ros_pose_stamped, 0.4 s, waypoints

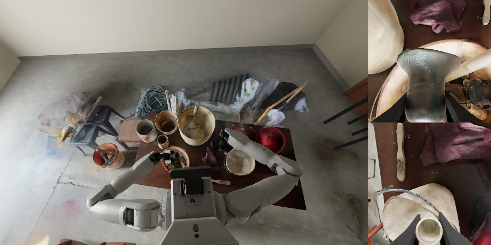R 394 -310 254, -36 -2 -93, 93 -5 -36, 21. L 374 87 251, 16 -66 -73, -98 -2 -20, 40. Camera 48 35 1450, 47 -3 -88, -7 -100 0
right_pose: {position: {x: 0.3945, y: -0.3099, z: 0.2540}, orientation: {x: -0.712, y: -0.678, z: 0.140, w: 0.119}}
right_gripper: {position: 0.0213}
left_pose: {position: {x: 0.3741, y: 0.0866, z: 0.2508}, orientation: {x: 0.637, y: -0.678, z: 0.320, w: 0.180}}
left_gripper: {position: 0.0399}

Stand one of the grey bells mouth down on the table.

right_pose: {position: {x: 0.3939, y: -0.3114, z: 0.2513}, orientation: {x: -0.714, y: -0.675, z: 0.143, w: 0.121}}
right_gripper: {position: 0.0000}
left_pose: {position: {x: 0.3765, y: 0.0868, z: 0.2525}, orientation: {x: 0.640, y: -0.677, z: 0.318, w: 0.179}}
left_gripper: {position: 0.0000}
